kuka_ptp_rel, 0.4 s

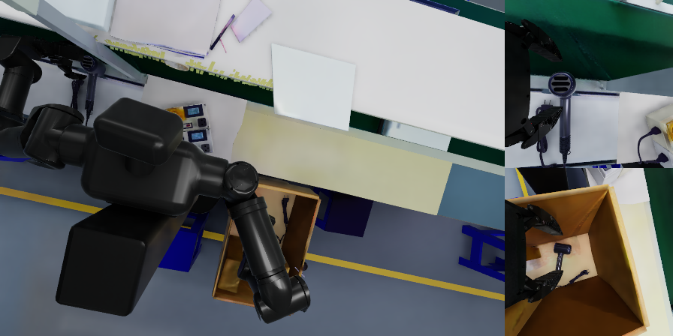R joints 106 -31 -1 -111 -41 -20 -11, -214 -375 161, 24 -9 -97, -25 -97 3, 87. L joints 17 52 4 -78 -24 -15 -64, 268 478 87, 6 -26 -96, -100 -9 -4, 105. Camera 103 -179 1401, -8 -10 -99, 24 -97 8

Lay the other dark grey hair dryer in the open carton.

R: GRIP(87.4)
L: PTP_REL {A1 -3.49, A2 -0.85, A3 -3.30, A4 2.00, A5 -1.81, A6 1.23, A7 -1.09}
